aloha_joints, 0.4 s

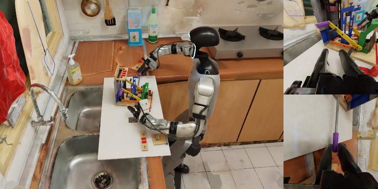R joints -41 -77 50 26 7 -32 34, 356 -231 40, 60 48 -64, 71 5 71, 14. L joints -9 36 -10 4 -27 -4 -40, 339 116 56, 66 -74 -13, -75 -65 -15, 27. Camera 143 1033 919, 12 -76 -64, -99 -16 0
[-0.151, 0.633, -0.170, 0.078, -0.476, -0.063, -0.701, 0.37, -0.708, -1.335, 0.867, 0.459, 0.118, -0.560, 0.600, 0.19]

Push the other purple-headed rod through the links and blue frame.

[-0.151, 0.633, -0.170, 0.078, -0.476, -0.063, -0.701, 0.37, -0.702, -1.348, 0.866, 0.431, 0.123, -0.526, 0.592, 0.00]
